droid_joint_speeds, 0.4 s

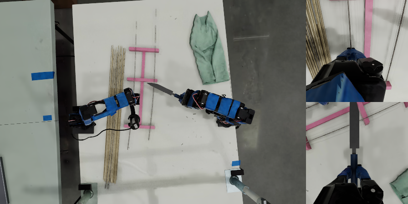R joints 24 -9 5 79 -93, 86 -113 109, 9 24 -97, 89 -45 -3, 15. L joints -22 23 -7 75 -23, 81 95 36, 0 -1 -100, -10 -100 1, 2. Camera 27 24 809, 6 -1 -100, -2 -100 1

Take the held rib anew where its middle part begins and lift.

[-0.06, 0.03, -0.02, -0.02, -0.05, 1.00, 0.51, -0.47, 0.39, -0.20, 0.26, 1.00]
